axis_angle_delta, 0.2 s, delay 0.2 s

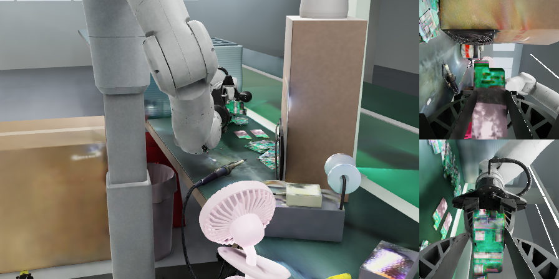R 270 65 132, 50 87 -1, 1 1 100, 47. L 293 70 134, -13 -99 -1, 1 -1 100, 38. Camera -35 -1157 450, 20 93 -31, 98 -21 0

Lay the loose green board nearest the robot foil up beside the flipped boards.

right position: -0.5 -1.0 0.1; rotation: 0.94 -0.09 0.32 0.2; gripper: 4.7
left position: 0.1 1.1 -0.8; rotation: 0.41 -0.82 -0.41 8.0; gripper: 2.7
